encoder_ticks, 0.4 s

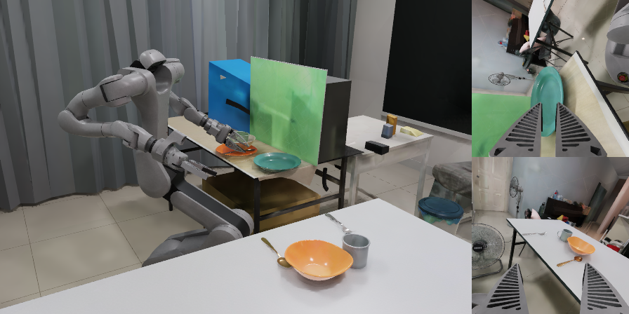R joints -156 6 6 -168 -19 -23 17, 362 -256 192, 93 1 -36, 12 -95 29, 119. L joints 175 26 -28 -148 37 9 4, 294 367 91, 88 2 -47, -45 -27 -85, 26. Camera 949 -1611 801, -32 88 -34, 94 34 0
271,2117,2112,133,1829,1787,2243,119,4041,2342,1731,367,2474,2153,2092,26

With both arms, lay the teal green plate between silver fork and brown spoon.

271,2117,2112,133,1829,1787,2243,119,4029,2320,1730,429,2619,2120,2084,27
